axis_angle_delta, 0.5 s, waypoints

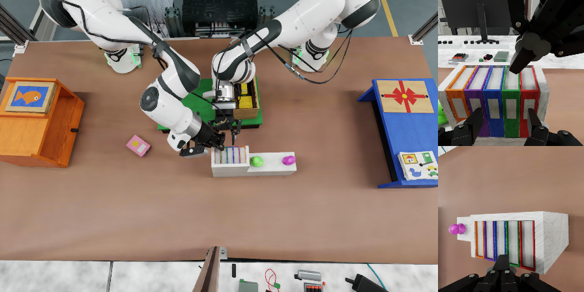R 588 29 250, 12 54 -84, 2 -84 -54, 0. L 552 45 189, 92 3 -39, 3 -100 -1, 59. Camera 853 32 1049, -32 -1 -95, 0 100 -1

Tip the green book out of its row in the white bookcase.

right position: 0.3 0.4 -2.4; rotation: 0.74 -0.47 -0.48 0.9; gripper: 0.0
left position: 0.3 -0.7 -0.7; rotation: -0.35 0.85 -0.40 0.5; gripper: 6.0
